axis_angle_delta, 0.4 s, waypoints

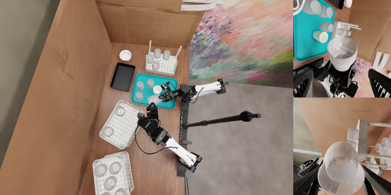R 256 -151 324, 90 41 14, 16 -1 -99, 60. L 289 -64 367, 5 -86 -51, 20 -49 85, 90. Camera 314 125 1310, 3 -27 -96, -99 -11 0

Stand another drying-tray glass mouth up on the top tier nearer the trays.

right position: 0.0 0.0 0.0; rotation: 0.17 -0.15 0.97 0.1; gripper: 4.1
left position: 0.2 -6.3 -3.9; rotation: 0.15 0.50 -0.86 2.0; gripper: 9.0
